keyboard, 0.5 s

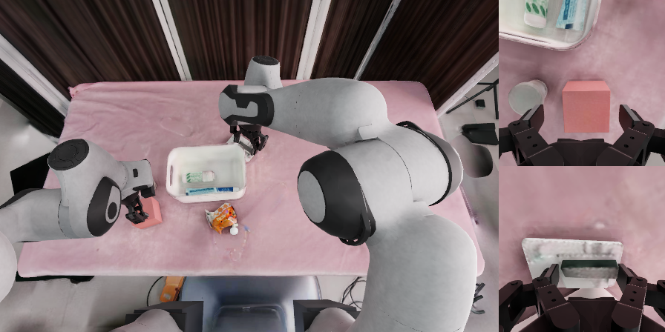R -38 829 431, -20 94 -27, 81 0 -59, 64. L -331 739 210, 0 100 2, 29 2 -96, 85. Camera 862, -3 92 39, 100 3 0

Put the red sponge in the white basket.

R> d4 r18 w5 x40 L> a16 f8 s12 k1 q1
